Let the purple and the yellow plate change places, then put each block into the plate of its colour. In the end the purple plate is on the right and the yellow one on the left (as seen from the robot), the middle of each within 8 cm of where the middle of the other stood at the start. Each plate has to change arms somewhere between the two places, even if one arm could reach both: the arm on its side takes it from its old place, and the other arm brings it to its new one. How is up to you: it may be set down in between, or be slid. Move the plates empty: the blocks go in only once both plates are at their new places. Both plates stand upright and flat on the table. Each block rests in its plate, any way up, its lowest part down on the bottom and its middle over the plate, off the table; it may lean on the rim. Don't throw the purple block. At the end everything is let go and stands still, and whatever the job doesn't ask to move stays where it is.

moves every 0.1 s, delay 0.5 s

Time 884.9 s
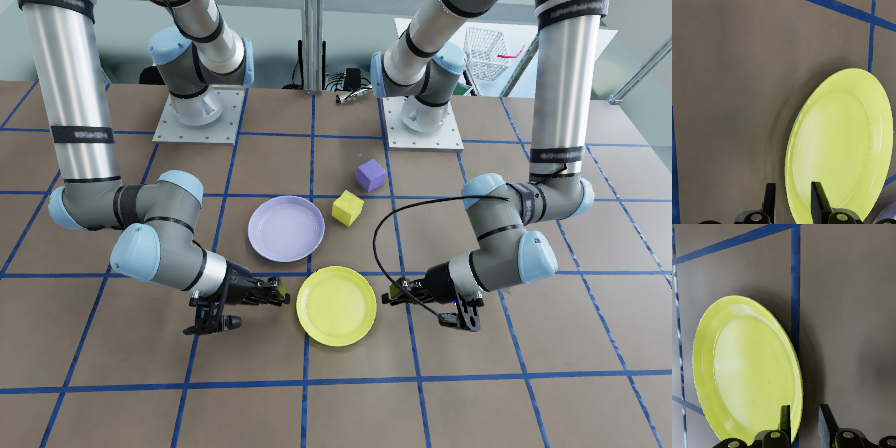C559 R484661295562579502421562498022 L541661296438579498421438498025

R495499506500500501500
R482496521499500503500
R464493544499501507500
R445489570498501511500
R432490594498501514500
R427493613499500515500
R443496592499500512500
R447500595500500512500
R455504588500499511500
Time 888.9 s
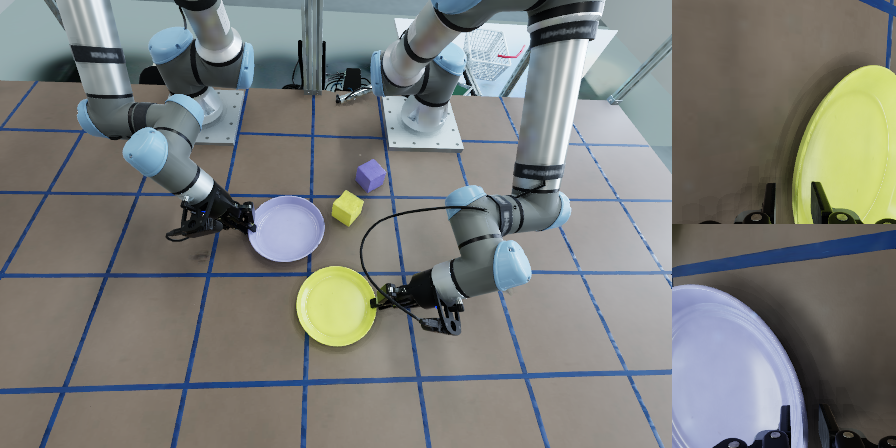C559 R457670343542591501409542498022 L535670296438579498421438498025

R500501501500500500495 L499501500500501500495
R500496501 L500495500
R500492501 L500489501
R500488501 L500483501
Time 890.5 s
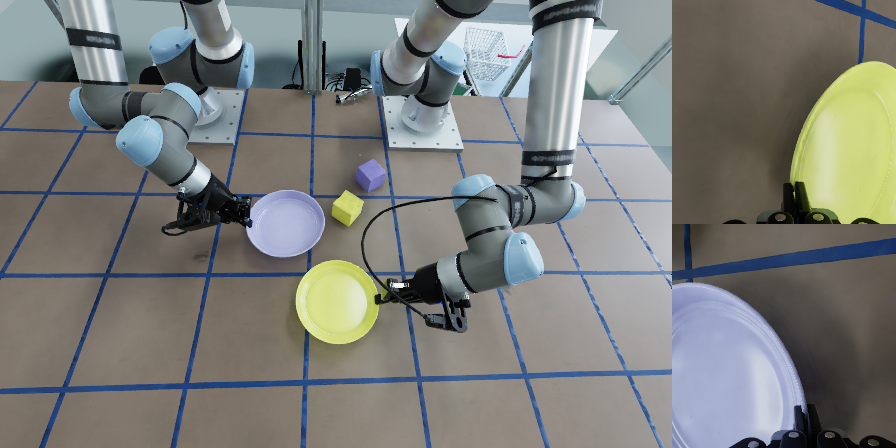C559 R457663344542591501409542498004 L535660296438579499421438498004

hold
hold
hold
hold
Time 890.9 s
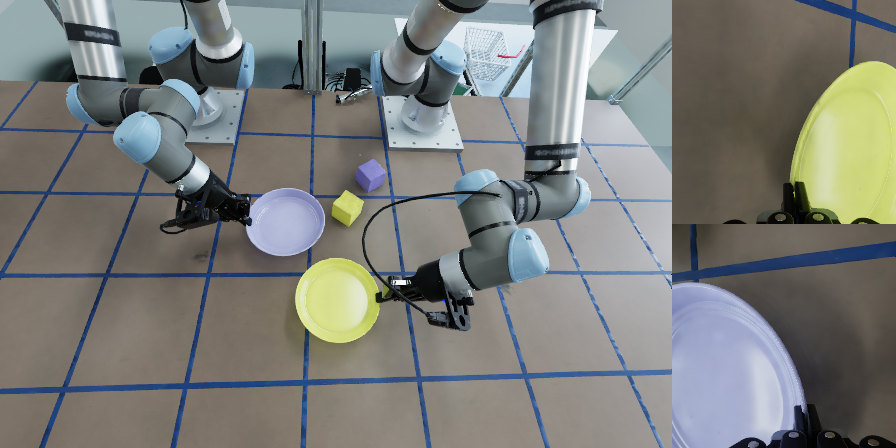C559 R457662343542591501409542498004 L535658296438579499421438498004

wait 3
L507502502
L527503506500499498495
L557504514500499497495
L591505527500498495495
L622505542500498495495
L603504538500499496495
L616505554500499496495
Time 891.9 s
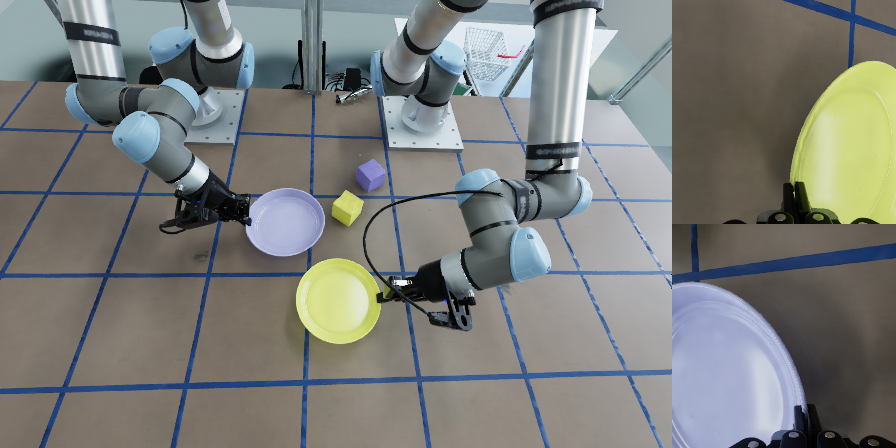C559 R457662343542591501409542498004 L536658296438579499421438498004

L623505572500500497495
L599503562
L605503580501500498495
L603502596501501500495
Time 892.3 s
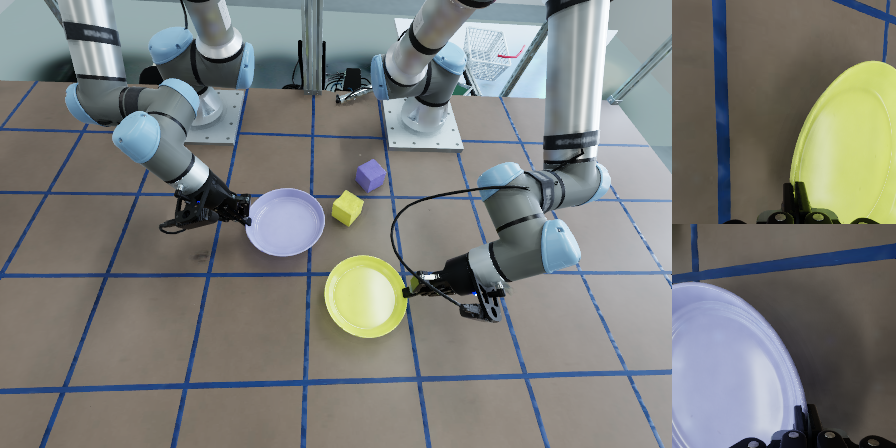C559 R457662343542591501409542498004 L555659301441581498419441497004

L580501580
L577500593
L567499600500501503495
L559498606500501504495
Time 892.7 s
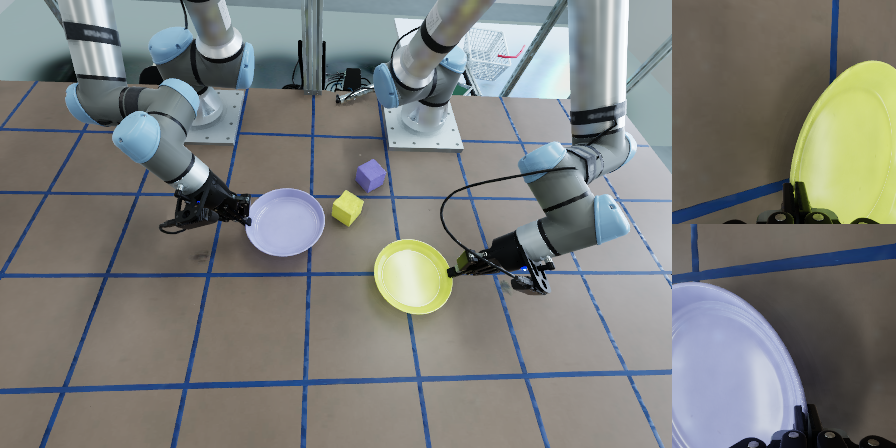C559 R457662343542591501409542498004 L582661315443582498418443496004

L548498604499501506495
L535497591499501506495
L522497569499501505495
L512498546499501503495
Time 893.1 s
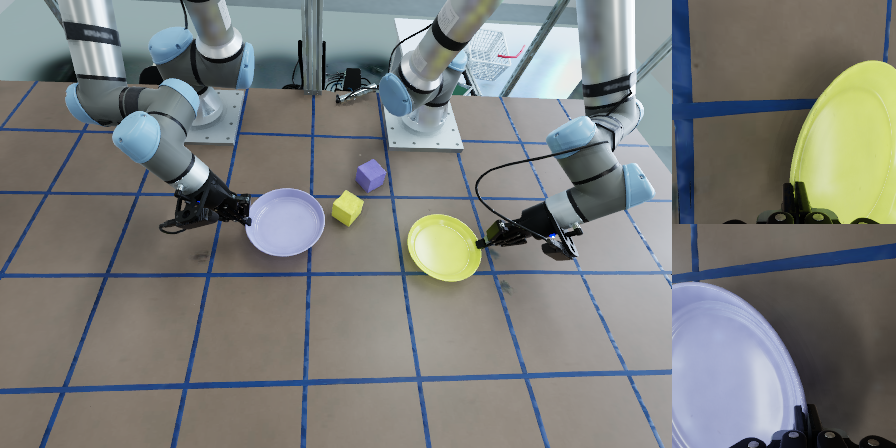C559 R457662343542591501409542498004 L604661335444583499418444496004

L506498527
L502499514
L501499507
L500499503
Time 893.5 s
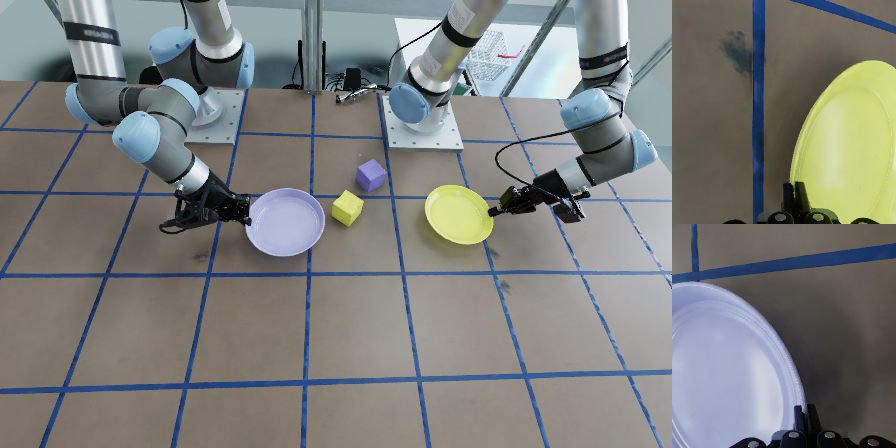C559 R457662343542591501409542498004 L618661362440580499420440497004

hold
hold
hold
hold
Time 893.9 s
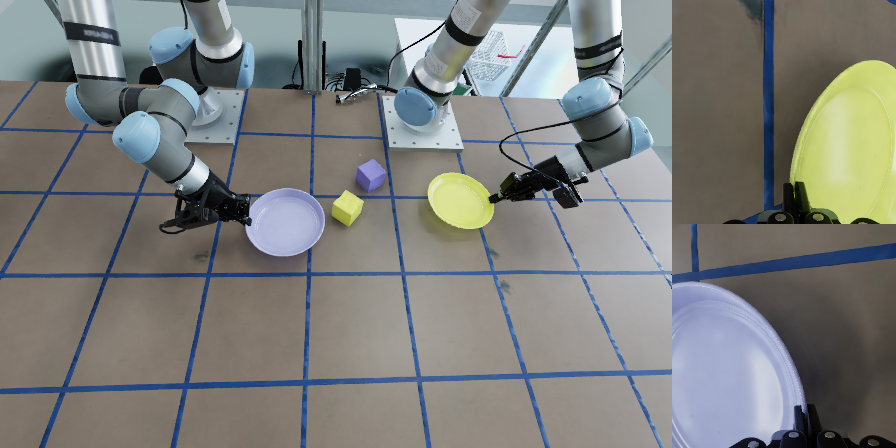C559 R457662343542591501409542498004 L619661368439579499421439498004

R493500500
R473500499
R444500499500500501495
R413500502500500502495
R388499509
R374498519
R400498519
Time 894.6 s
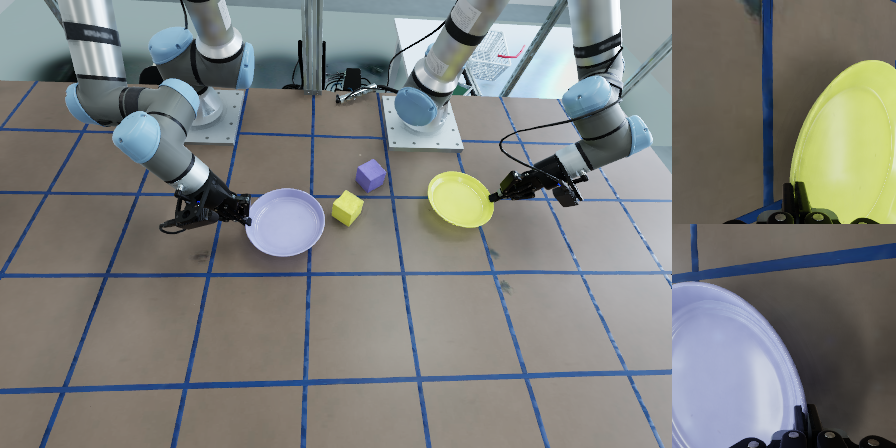C559 R456662343542591501409542498004 L619660368439579499421439498004

R403497527
R412497532500500499495
R420497534
R436497530500500498495
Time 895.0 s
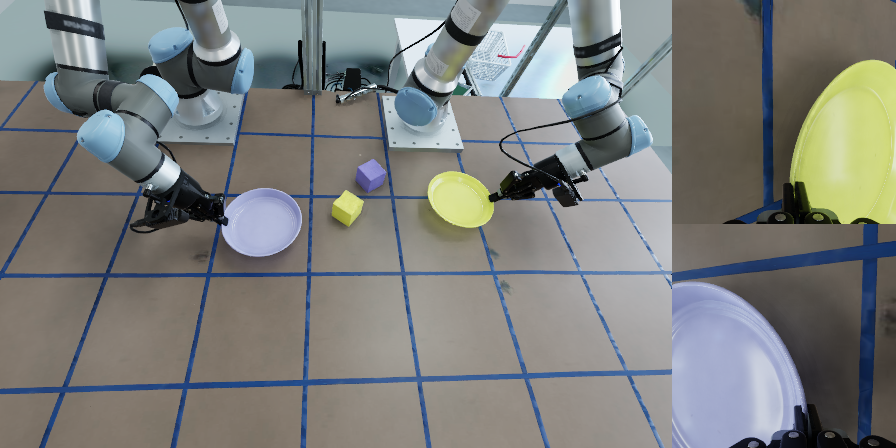C559 R439662343541591501409541498004 L619660368439579499421439498004

R457497522
R474498514
R486499508
R493499504
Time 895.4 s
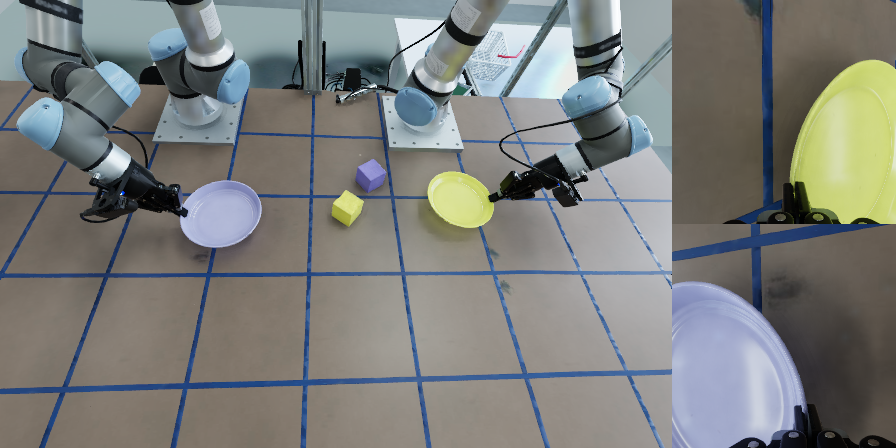C559 R414661349541591501409541498004 L619660368439579499421439498004

R497499502
hold
hold
hold
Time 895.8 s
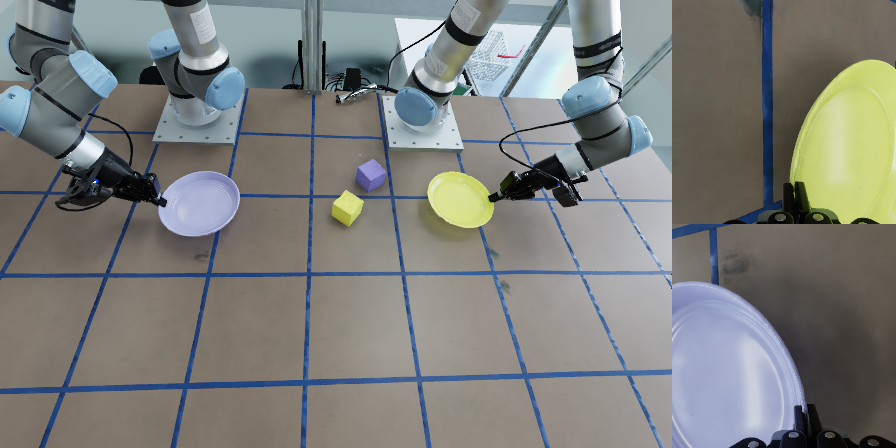C559 R402661355542591501409542498004 L619660368439579499421439498004

hold
hold
R500506500 L500505500
R500511500 L500510500
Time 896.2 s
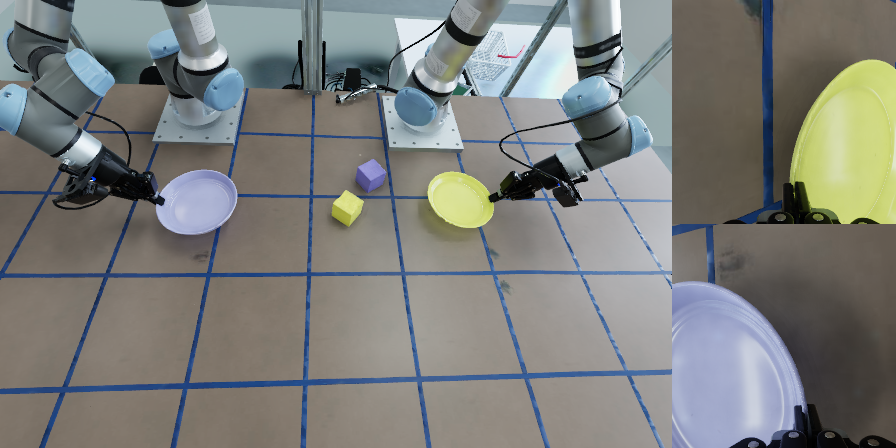C559 R401661356542591501409542498004 L619660368439579499421439498004

R500515500 L500515500
R500519500 L499518501
R500520500 L499520501
R500520500 L498520501
R500518500 L498518501
R500516500 L498517501
R501512500 L498512500
R501508500 L499508500
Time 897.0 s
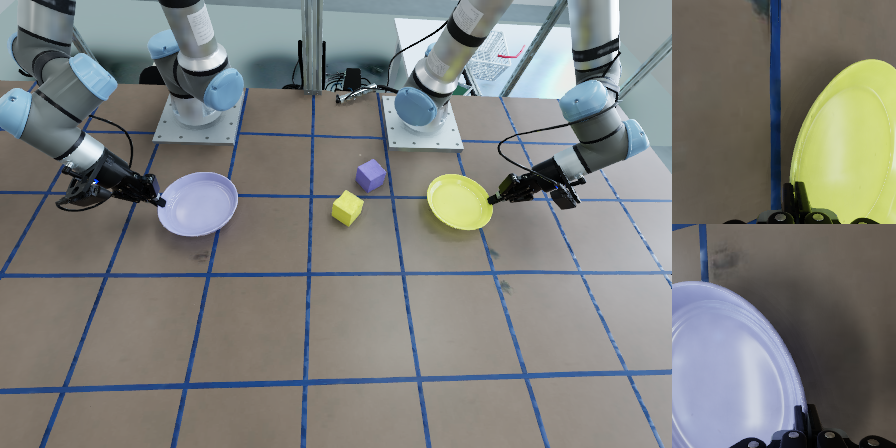C559 R400664356542591501409542498004 L620664368439579498421439498004

R501505500500500500521 L499504500500500501517
R500502500500500500521 L499502500500500501517
R500501499500500500521 L499500501500500501517
R500500499500500500521 L499500501500500500517
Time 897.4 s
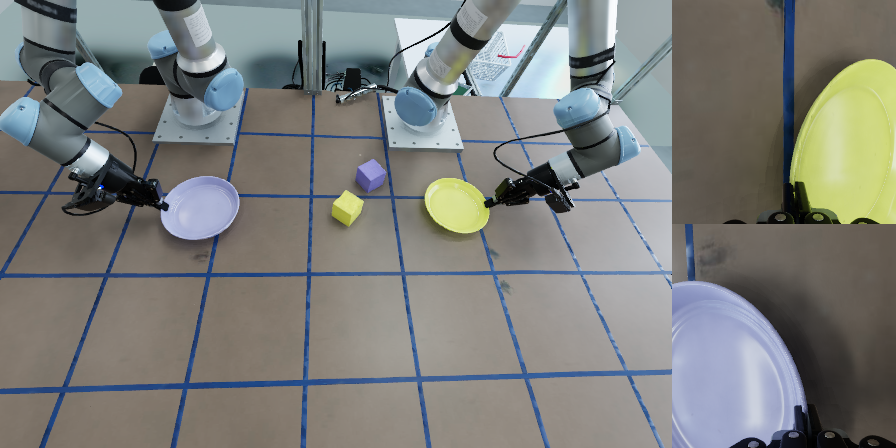C559 R400668356542591501409542498004 L620668368439579498421439498004

R498496499500500500513 L503496500500500500512
R496491499 L506493500
R494487499 L509489500
R492484500 L512486500
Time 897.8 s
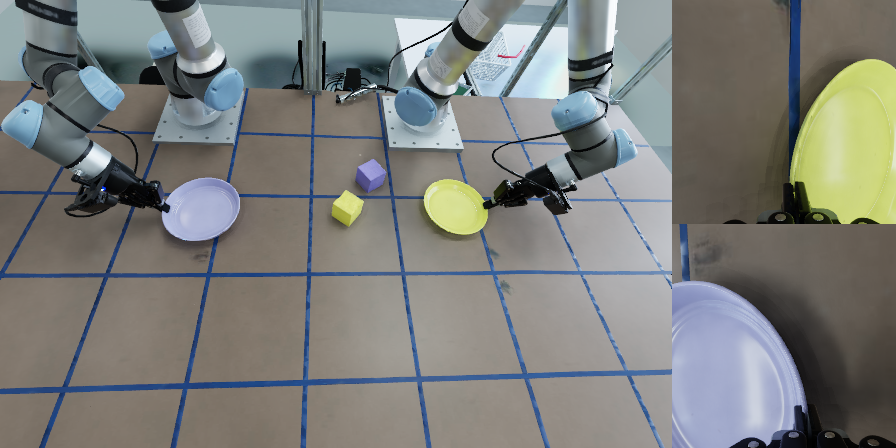C559 R400669356542591501409542498013 L619669368439579498421439498009

R491482500500500500537 L513485501500500500539
R491481500500500500536 L513484501500500500539
R490480500500500500540 L514483501500500500540
R490478499500500500540 L514482501500500499540
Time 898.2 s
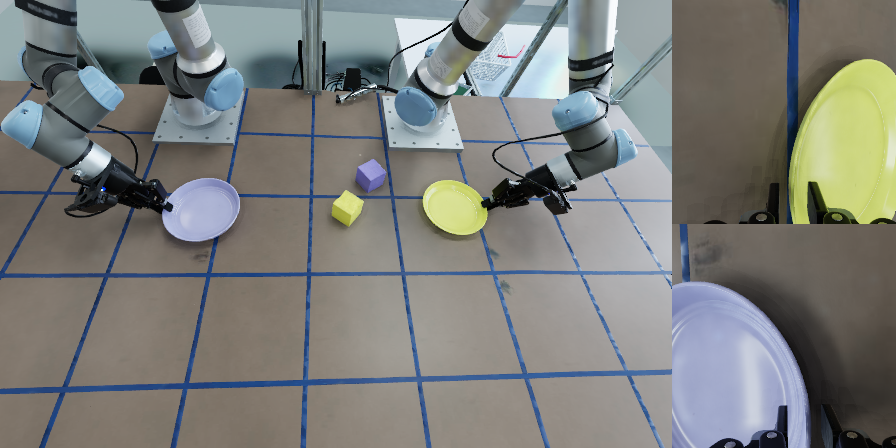C559 R400669356542591501409542498025 L620669368438579499421438498021

R491482499500500500540 L512485500500500499540
R491482499500500500536 L512485500500500499540
R491481500500500500522 L513484500500500500526
R490479500500499500522 L514482500500500500526
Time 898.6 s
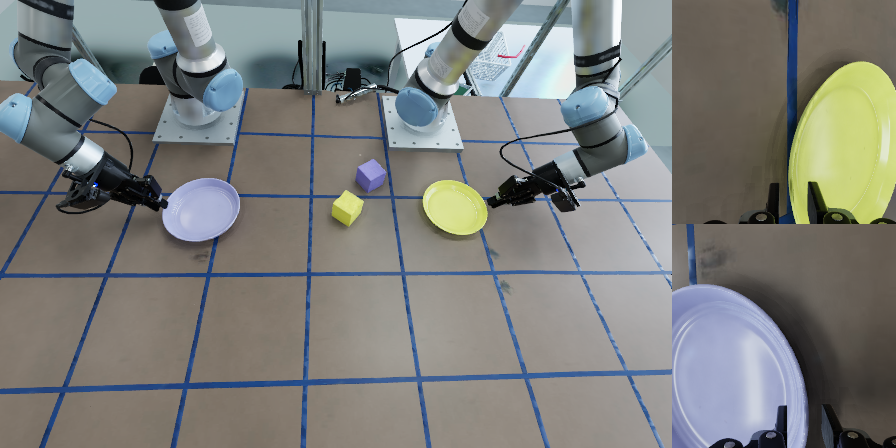C559 R399665356542591501409542498032 L622665368438579499422438498026

R492483500500499500513 L512485500500500500520
R494487500 L509489500500500500508
R496492500 L506493501
R497495500 L503496501
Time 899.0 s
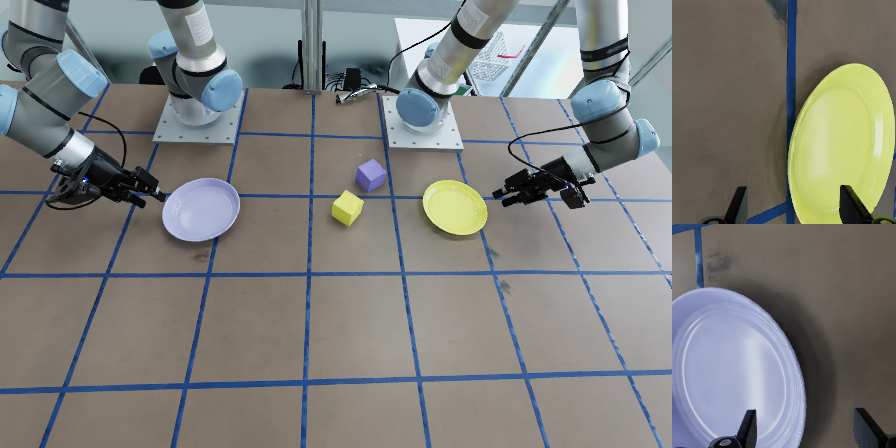C559 R396660355542591501409543498074 L626661368438579499421438498066

R498497500 L502498501
R499498500
hold
hold
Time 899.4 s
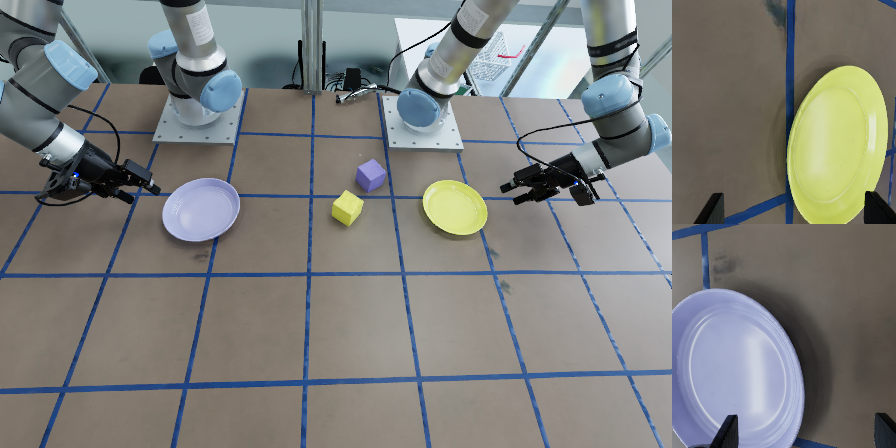C559 R395657356543590502410543498087 L628658368438578499422438498086

hold
hold
hold
hold
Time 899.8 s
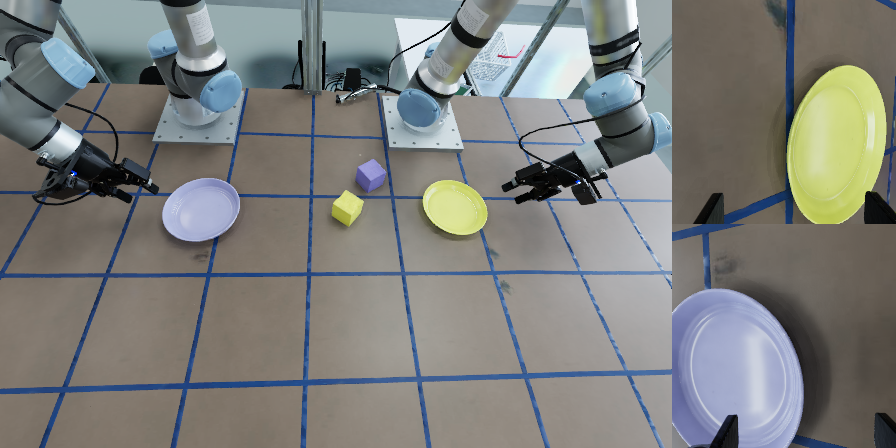C559 R394656356543590502410543498087 L628658369438578499422438498087

L497500498500500499500
L491501494502502498500
L480502488503505496500
L466504482505509493500
L451505475506513490500
L437506470507516487500
L423506467507518484500
L410505466506520481500
L398504467504521479500
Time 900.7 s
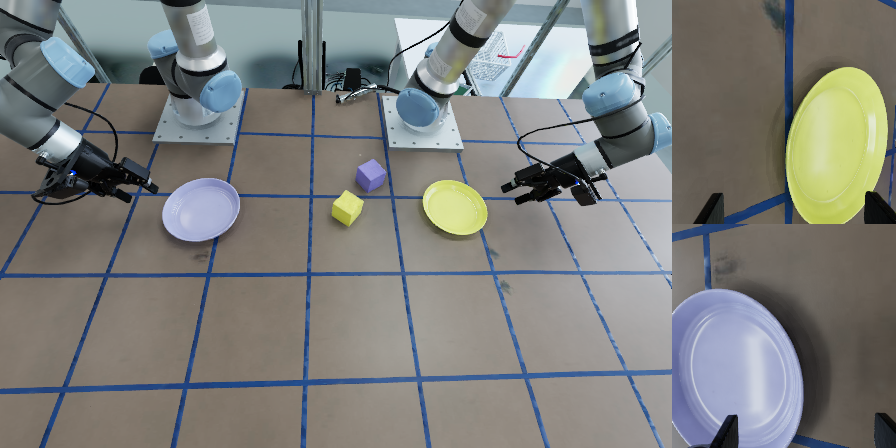C559 R394656355542591502409542497087 L626658367440580501420440499087

L388502470501522477500
L379499475498522476500
L373497482495522477500
L401497489495517483500
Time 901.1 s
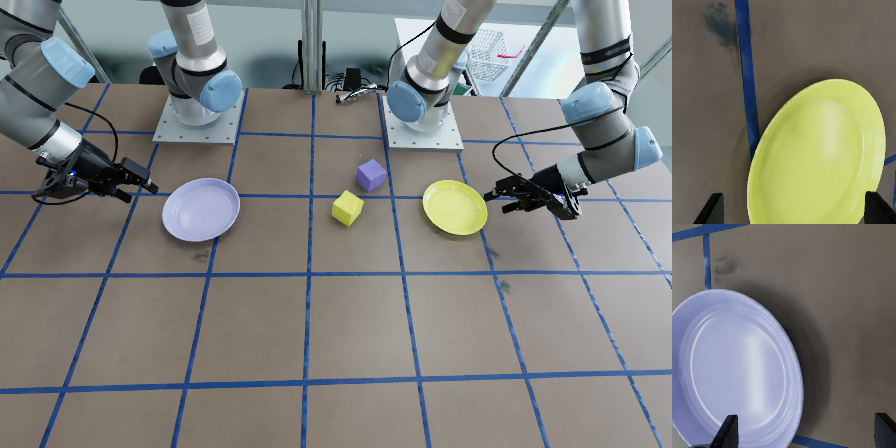C559 R394656355542591501409542497087 L614659360449585512415448506087

L398495496493516484500
L396493503490515485500
L389490510488516486500
L385488517486516487500
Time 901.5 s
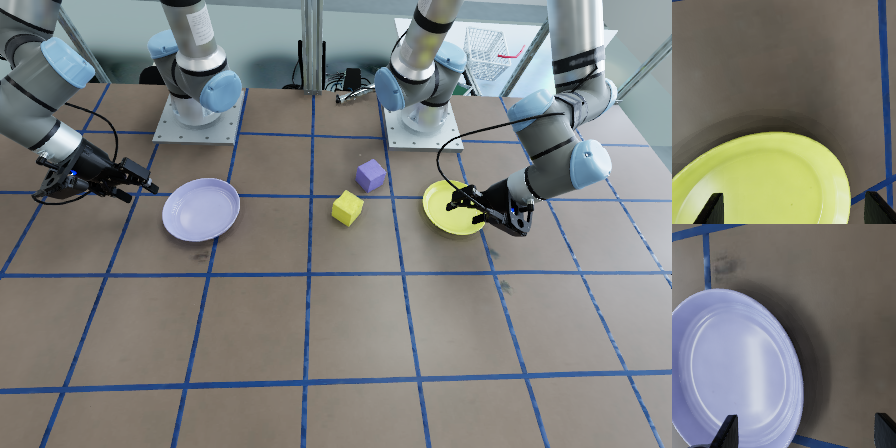C559 R394656356542591502409542498087 L588659352468593521409464521087

L388487523485515489500
L397486527486513492500
L410487528487511494500
L427489527489509496500
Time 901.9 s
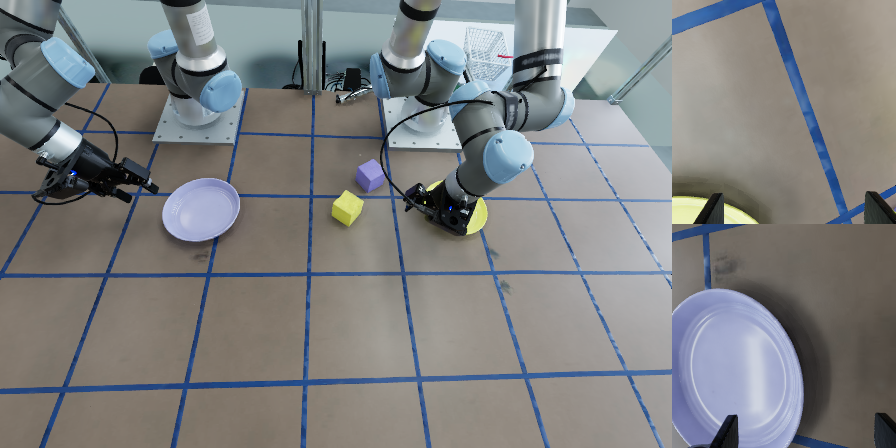C559 R394656356542591502409542498087 L560658350487598518409481537087

L447492522492506498500
L466495515495504499500
L480497510497502499500
L490499506
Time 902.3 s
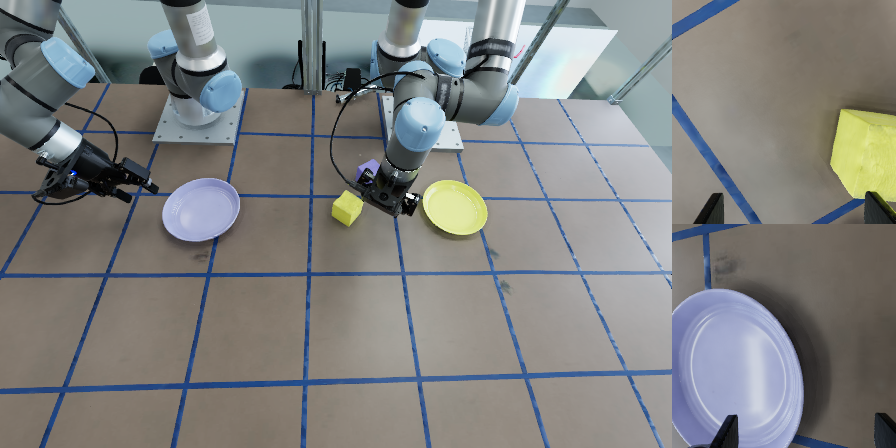C559 R394656356542591502410542498087 L533654355498600507413495550087

L495500504
L498501503
L499501502
hold
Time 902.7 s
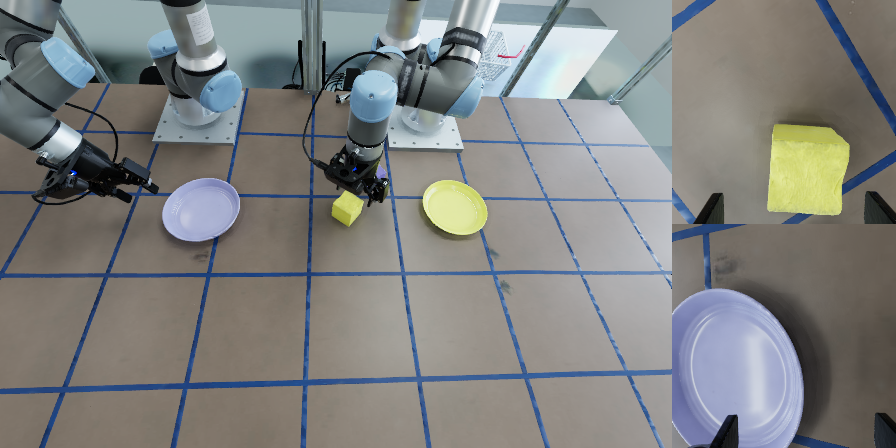C559 R394656356542591502410543498087 L522653359500600501416499554087

hold
hold
hold
hold
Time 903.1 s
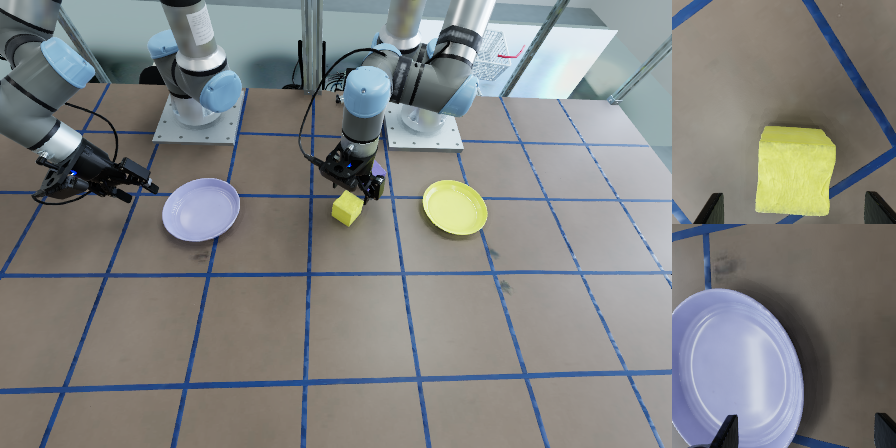C559 R394656356542591502410543498087 L520652360500600500416500554087

L500505499500502500500
L499511499500504500500
L499516499500505500500
L499520499500506500500
L499521500500506500500
L499522500500506500500
L499522500500504500500
L499523500500503500500
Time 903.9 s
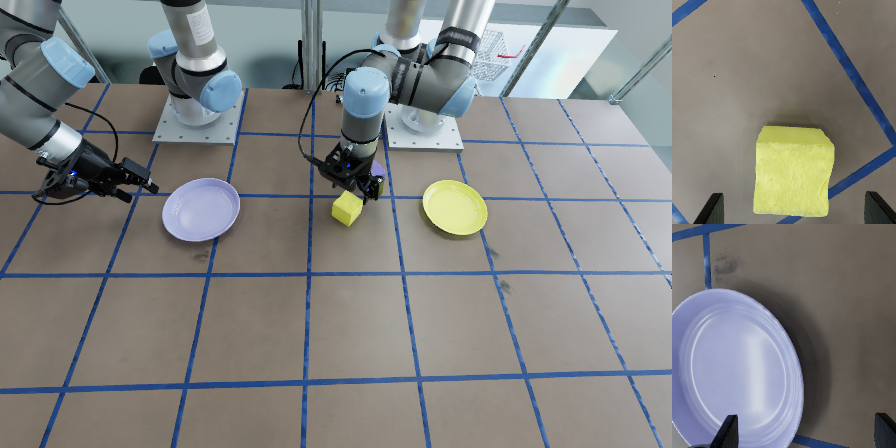C559 R394656356542591502410543498087 L520653360500600500417500555087

L500522500
L500522500
L500517500
L500515500500501500460
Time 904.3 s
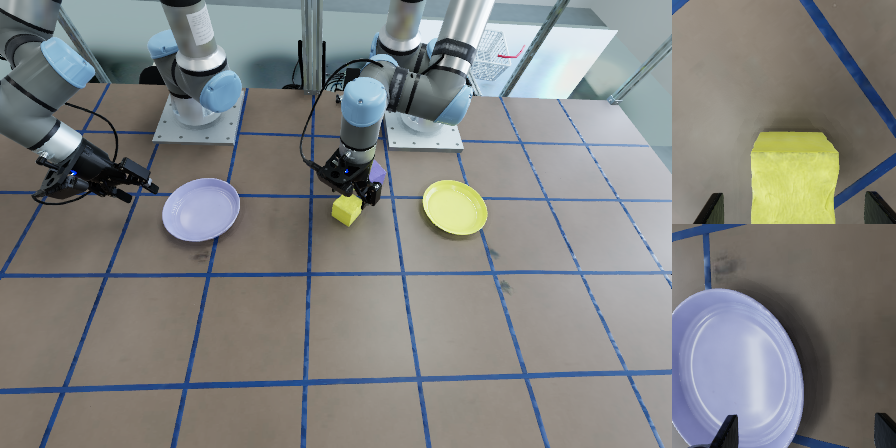C559 R394656356542591502410543498087 L520659360500600500420500560087

L500514500500501500460
L500510500500500500460
L500507500
L500504500501500500460
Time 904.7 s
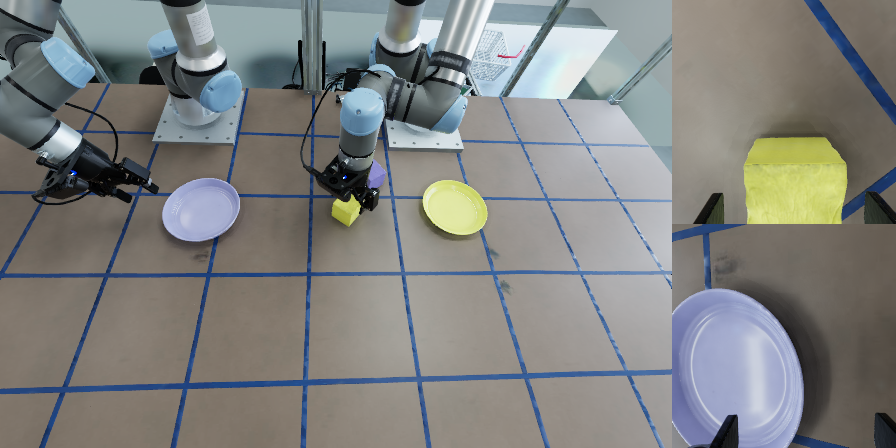C559 R394656356542591502410543498087 L520663360500600500420500561087

L500503500501500500460
L500496500501500500460
L500489500500500500460
L500482499500500500460
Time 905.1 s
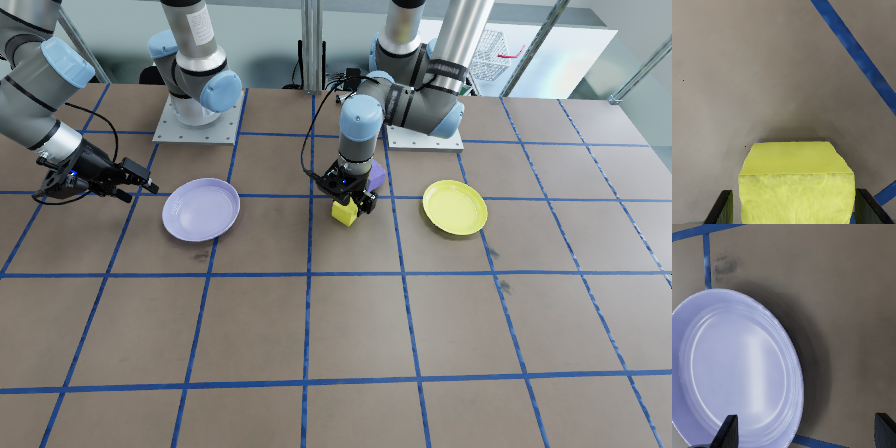C559 R394656356542591502410543498087 L520666360500600499421501561069

L500482498
L500480498
L500479498
L500478499
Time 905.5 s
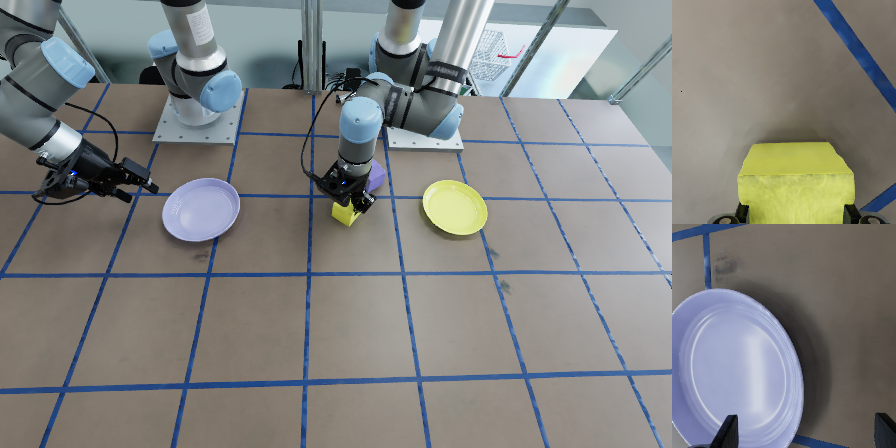C559 R394656356542591502410543498087 L520667361500600500421500561052

L500482499
L500487499
L500492499
L500495498
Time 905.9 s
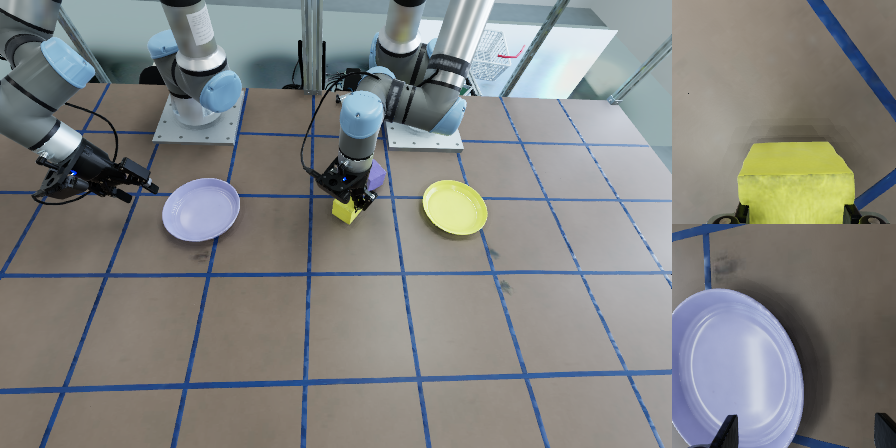C559 R394656356542591502410543498087 L520664360500600500421500561052

L500497498
hold
hold
hold
